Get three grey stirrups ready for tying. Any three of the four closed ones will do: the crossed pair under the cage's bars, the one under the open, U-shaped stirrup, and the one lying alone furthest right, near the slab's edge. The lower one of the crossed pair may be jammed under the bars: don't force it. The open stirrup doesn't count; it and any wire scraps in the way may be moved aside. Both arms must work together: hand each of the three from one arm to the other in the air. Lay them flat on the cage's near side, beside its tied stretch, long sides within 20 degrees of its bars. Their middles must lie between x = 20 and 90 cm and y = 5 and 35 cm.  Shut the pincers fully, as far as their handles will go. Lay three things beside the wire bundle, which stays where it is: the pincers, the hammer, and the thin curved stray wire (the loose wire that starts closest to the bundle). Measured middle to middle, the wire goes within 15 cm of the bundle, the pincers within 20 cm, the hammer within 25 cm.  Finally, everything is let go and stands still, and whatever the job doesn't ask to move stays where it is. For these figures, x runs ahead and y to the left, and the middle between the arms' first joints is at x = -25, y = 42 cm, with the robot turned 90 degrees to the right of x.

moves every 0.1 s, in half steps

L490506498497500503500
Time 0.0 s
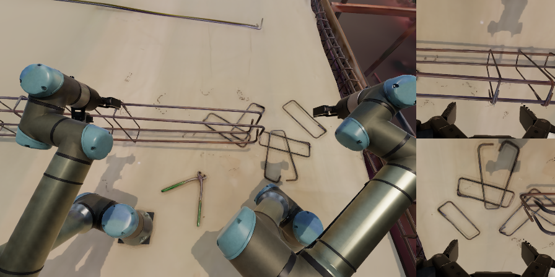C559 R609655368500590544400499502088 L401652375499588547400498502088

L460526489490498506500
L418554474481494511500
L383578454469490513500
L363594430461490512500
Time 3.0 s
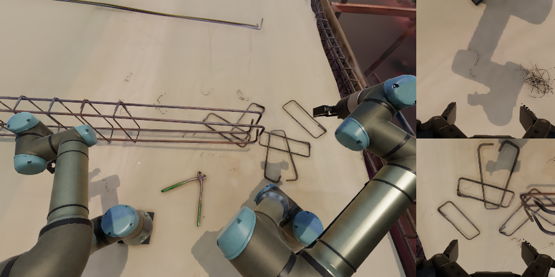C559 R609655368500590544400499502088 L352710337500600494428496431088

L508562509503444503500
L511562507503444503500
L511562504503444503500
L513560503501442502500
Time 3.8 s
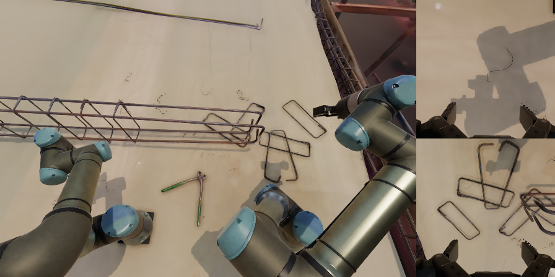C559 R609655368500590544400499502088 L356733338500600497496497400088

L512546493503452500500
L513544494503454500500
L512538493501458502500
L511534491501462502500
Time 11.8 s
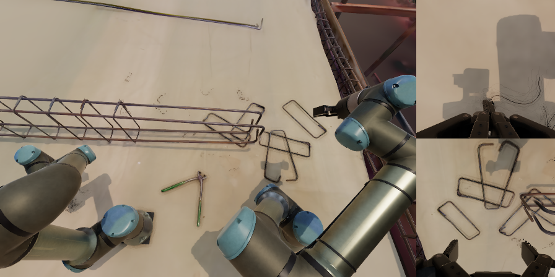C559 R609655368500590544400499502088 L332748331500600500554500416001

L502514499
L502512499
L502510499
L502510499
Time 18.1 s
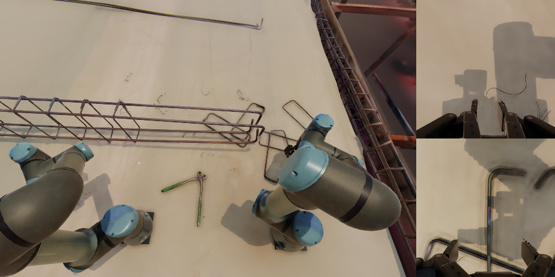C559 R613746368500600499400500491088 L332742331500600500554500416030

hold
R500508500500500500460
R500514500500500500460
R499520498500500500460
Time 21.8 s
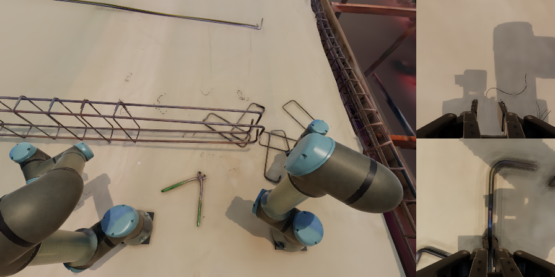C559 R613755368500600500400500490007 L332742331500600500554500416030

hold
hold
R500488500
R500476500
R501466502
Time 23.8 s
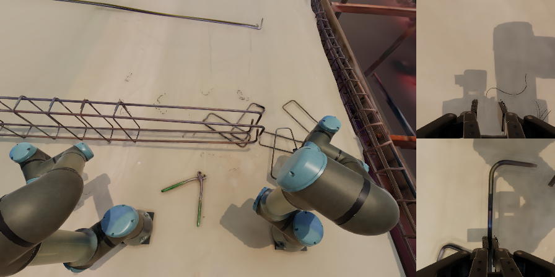C559 R621744363500600500400500490007 L332742331500600500554500416030

R608500417
R614502396
R609504385
R599506375
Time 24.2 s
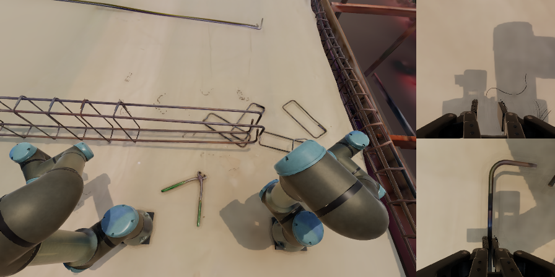C559 R639744347500600500400500490007 L332742331500600500554500416030

R583508375
R566508382
R547508398
R531506422
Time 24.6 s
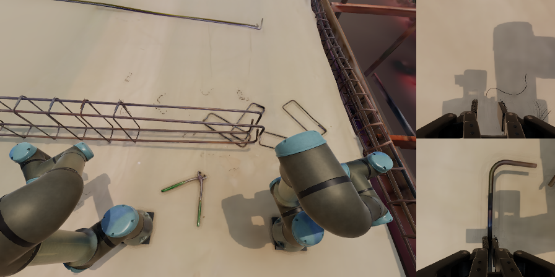C559 R653746324500600500400500490007 L332742331500600500554500416030

R516504450
R506502479
R500500494
hold
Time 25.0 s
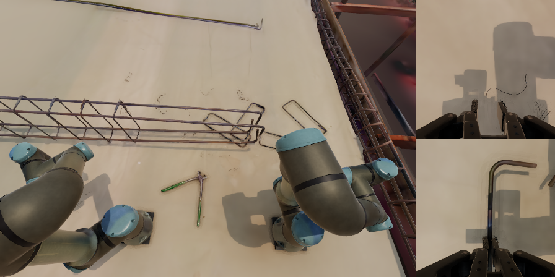C559 R654746320500600500400500490007 L332742331500600500554500416030

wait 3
R500506500
R500512500
R499518498
R499516498
R499516498
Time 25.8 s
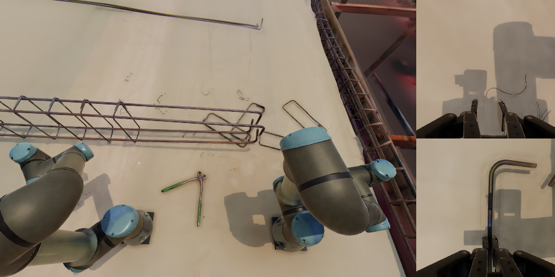C559 R654749319500600500400500490007 L332742331500600500554500416030

R500514500
R500512500
R500510500
R497510500
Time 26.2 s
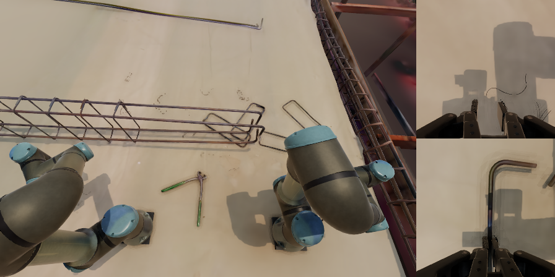C559 R655750320500600500400500490007 L332742331500600500554500416030

R497510500
R497508500
R500508500
R500508500
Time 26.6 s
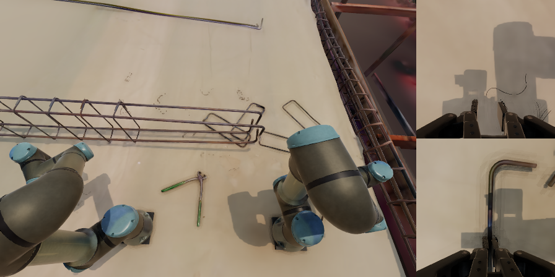C559 R654752320500600500400500490007 L332742331500600500554500416030

R500508500
R497506500
R497506500
R497506500
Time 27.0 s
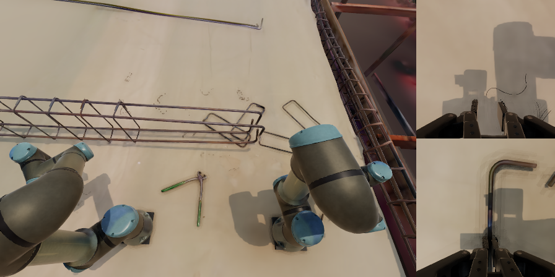C559 R654753320500600500400500490007 L332742331500600500554500416030

R500508500
R500508500
R500508500
R497506500
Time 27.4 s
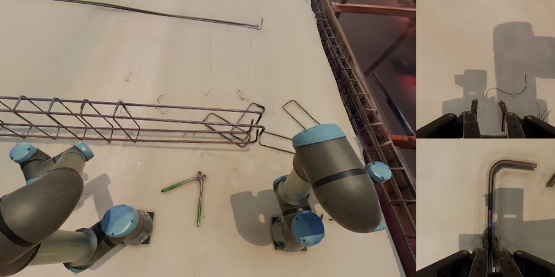C559 R655754320500600500400500490007 L332742331500600500554500416030

R497506500
R497504500
hold
hold
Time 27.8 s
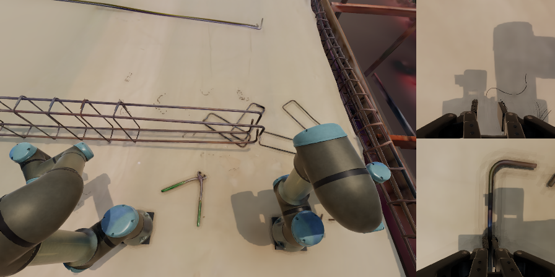C559 R654754320500600500400500490007 L332742331500600500554500416030

hold
R500500500500500500525
R500498500500500500525
R500486500500500500525
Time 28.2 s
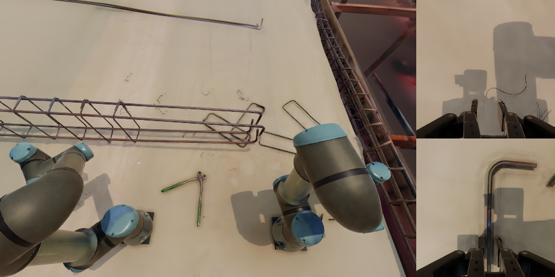C559 R654754319500600500400500490017 L332742331500600500554500416030

R500474500500500500515
R503464500
R503466500
R503466500
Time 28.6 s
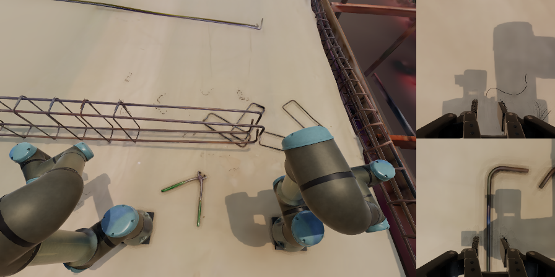C559 R654749319500600500400500490032 L332742331500600500554500416030

R500466500
R500466500
R500476500
R503488500
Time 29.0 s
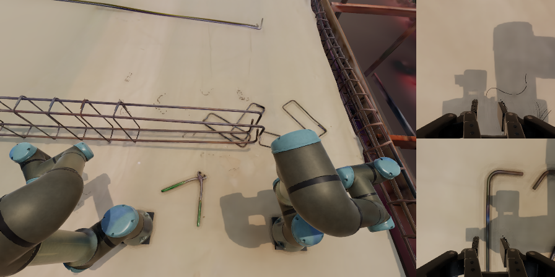C559 R654744319500600500400500490032 L332742331500600500554500416030

R503496500
hold
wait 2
R499500508500496500500
R494498531500484500500
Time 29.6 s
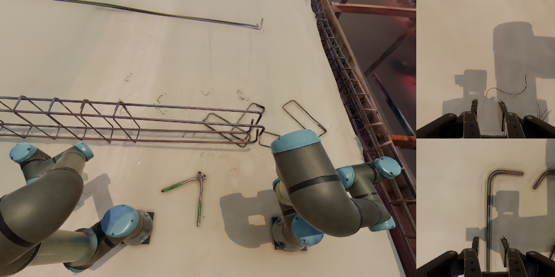C559 R654743320500600500401500489032 L332742331500600500554500416030

R487498563500464500500
R476498596500446500500
R460500620500432500500
R441502638500424500500
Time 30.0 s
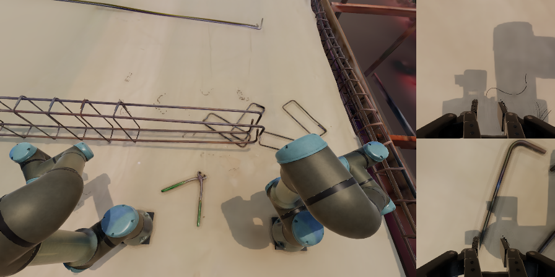C559 R650743335500600500408500461032 L332742331500600500554500416030

R423506648500418500500
R405510648500418500500
R390514639500420500500
R384516623500426500500
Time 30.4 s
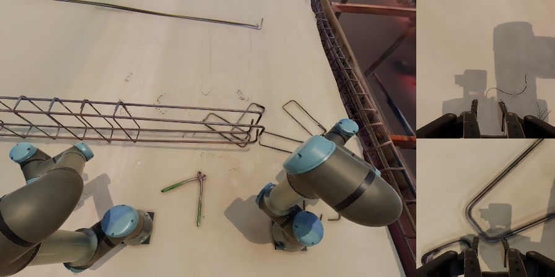C559 R634744362500600500439500420032 L332742331500600500554500416030

R387516602500436500500
R407512576500450500500
R438508544500470500500
R474504519500486500500
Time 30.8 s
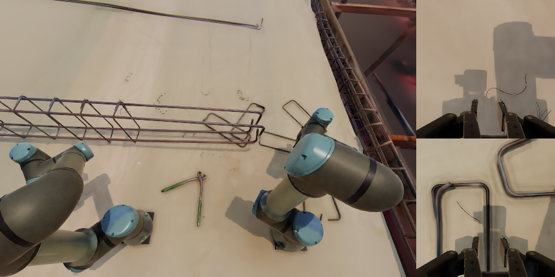C559 R616747377500600500470500405032 L332742331500600500554500416030

R495502504
hold
hold
hold
R503506500
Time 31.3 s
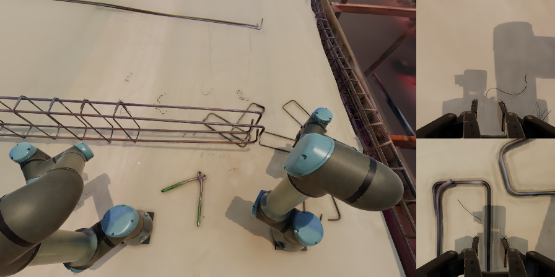C559 R616747378500600500471500404032 L332742331500600500554500416030

R504514499
R503518497
R502518496
R503514497
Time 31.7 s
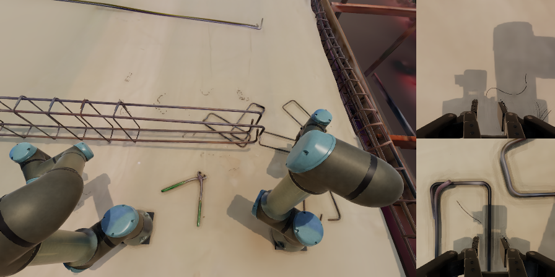C559 R616750377500600500471500404032 L332742331500600500554500416030

R503514497
R502512499
R500512497
R502510499
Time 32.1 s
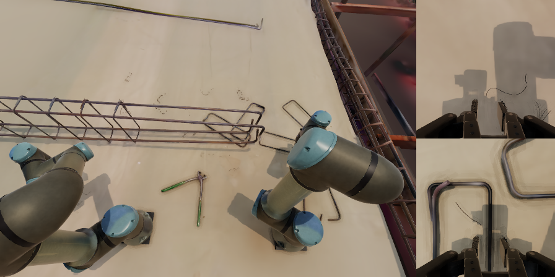C559 R617752377500600500471500404032 L332742331500600500554500416030

R503510497
R502510499
R500508497
R500508497
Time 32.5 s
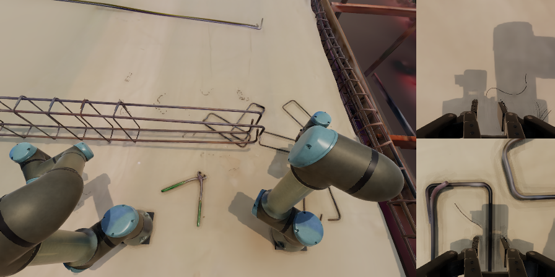C559 R617753377500600500471500404032 L332742331500600500554500416030

R500506497
R500506497
R500506497
R500508497
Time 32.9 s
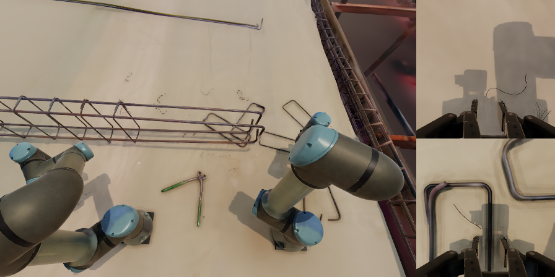C559 R617754377500600500471500404032 L332742331500600500554500416030

R502508499
R502506499
R502506499
R500506497
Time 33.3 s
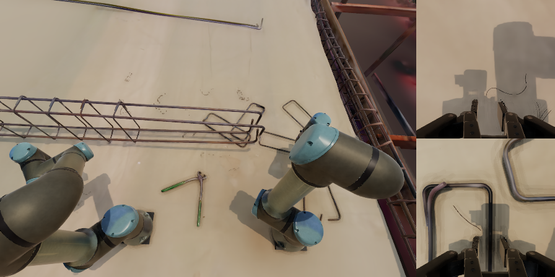C559 R618755377500600500471500404032 L332742331500600500554500416030

R500506497
R499506498
hold
hold
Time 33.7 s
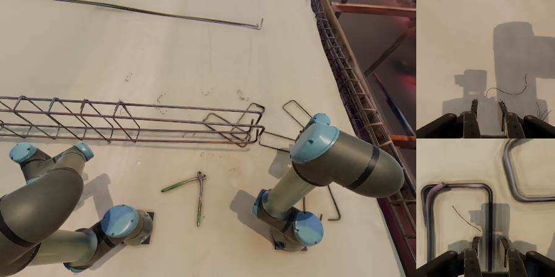C559 R618756377500600500471500404032 L332742331500600500554500416030

hold
hold
R499500498500500500468
R500500500500500500468
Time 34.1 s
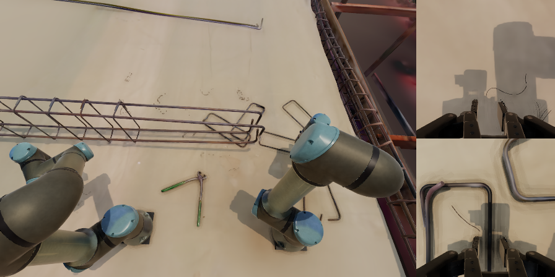C559 R618756377500600500471500404024 L332742331500600500554500416030

R500500500500500500468
R501498502500500500484
R500498500500500500494
R500498500500500500494
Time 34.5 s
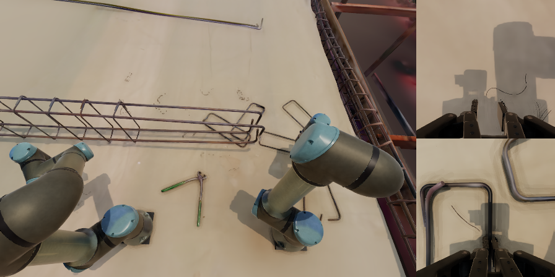C559 R618756377500600500471500404007 L332742331500600500554500416030

R500500500500500500494
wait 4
R500488500
R500476500
R501466502
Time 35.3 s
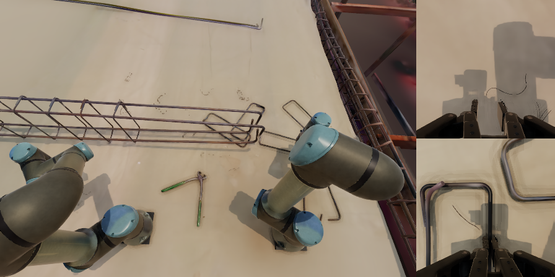C559 R617754377500600500471500404007 L332742331500600500554500416030

R501466502
R501466502
R501476502
R501488502
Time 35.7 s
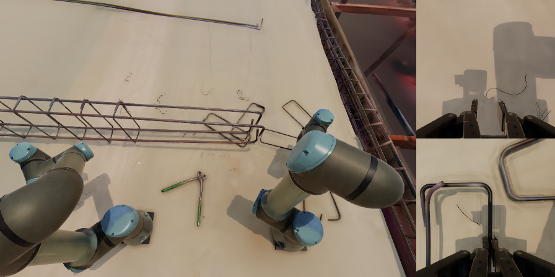C559 R618749377500600500471500404007 L332742331500600500554500416030

hold
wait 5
R501492507
R503472526500496500494
R504438554500490500494
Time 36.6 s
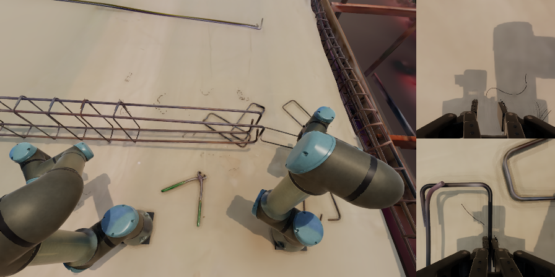C559 R618745380500600500472500404007 L332742331500600500554500416030

R500402578500486500494
R493370592502484499494
R483344595502482499494
R471324587502480499494
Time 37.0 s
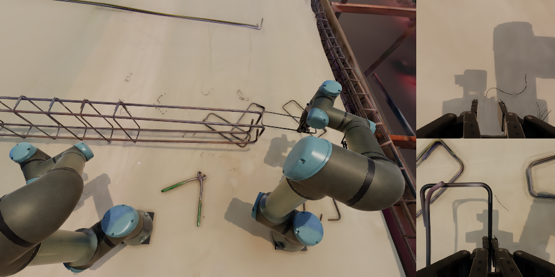C559 R616721396500600500483500402007 L332742331500600500554500416030

R458314574500480500494
R450314555500482500494
R447326539500484500494
R448348522500486500494
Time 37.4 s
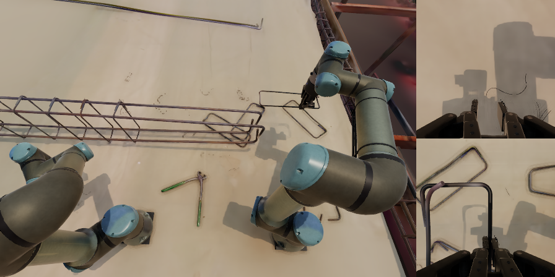C559 R608687406500600500494500400007 L332742331500600500554500416030

R457382510500488500494
R470426502500492500494
R486468499
R496494501
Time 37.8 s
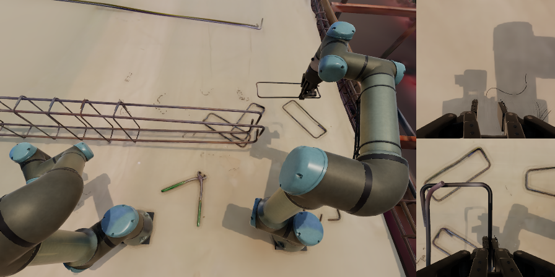C559 R603675407500600500498500400007 L332742331500600500554500416030

hold
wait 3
R487500500500496500494
R453498503500484500494
R403496503501466502494
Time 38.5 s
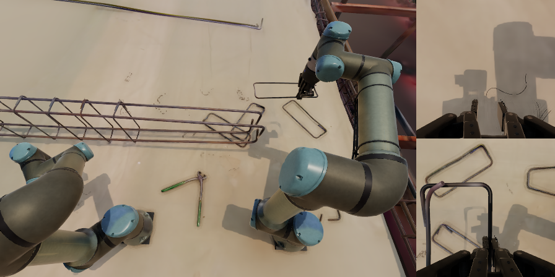C559 R598675407500600500505500400007 L332742331500600500554500416030

R351492497501450502494
R312490485500438500494
R283488468500428500494
R266484448500420500494
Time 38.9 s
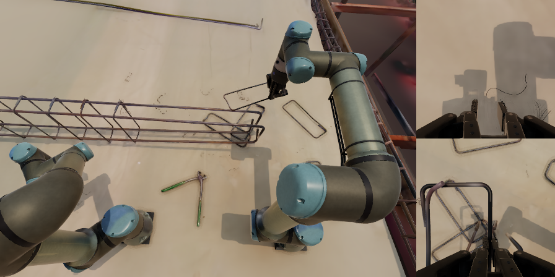C559 R563673404500600501544501410007 L332742331500600500554500416030

R258486424500414500494
R263484401500414500494
R279486383500416500494
R304484375500422500494
